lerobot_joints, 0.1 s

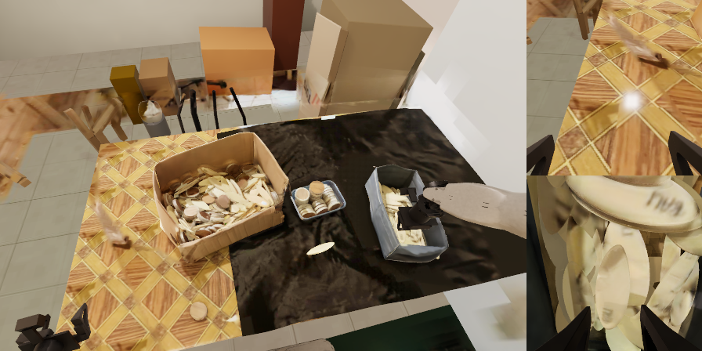R joints -47 -69 91 82 -114 -40 -26, 438 -505 59, 1 -1 -100, -16 -99 1, 39. L joints -34 13 28 -98 17 9 20, 355 536 112, 88 9 -47, 9 -100 -1, 89. Torso joints -276. Base. Head -11 55. Camera 168 47 886, 56 -11 -82, -18 -98 1
{"right_j1.pos": -46.9, "right_j2.pos": -69.2, "right_j3.pos": 91.3, "right_j4.pos": 81.7, "right_j5.pos": -114.1, "right_j6.pos": -40.3, "right_j7.pos": -25.5, "right_grip.pos": 43, "left_j1.pos": -34.2, "left_j2.pos": 13.4, "left_j3.pos": 27.9, "left_j4.pos": -97.5, "left_j5.pos": 16.7, "left_j6.pos": 8.7, "left_j7.pos": 20.0, "left_grip.pos": 99, "t1.pos": -276.0, "forward.pos": 0.0, "left.pos": 0.0, "turn_left.pos": 0.0, "pan.pos": -10.7, "tilt.pos": 54.5}

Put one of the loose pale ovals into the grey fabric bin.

{"right_j1.pos": -46.9, "right_j2.pos": -69.2, "right_j3.pos": 91.3, "right_j4.pos": 81.7, "right_j5.pos": -114.1, "right_j6.pos": -40.3, "right_j7.pos": -25.6, "right_grip.pos": 48, "left_j1.pos": -34.2, "left_j2.pos": 13.4, "left_j3.pos": 27.9, "left_j4.pos": -97.5, "left_j5.pos": 16.7, "left_j6.pos": 8.7, "left_j7.pos": 20.0, "left_grip.pos": 99, "t1.pos": -276.0, "forward.pos": -0.1, "left.pos": -0.1, "turn_left.pos": 0.0, "pan.pos": -10.7, "tilt.pos": 54.5}
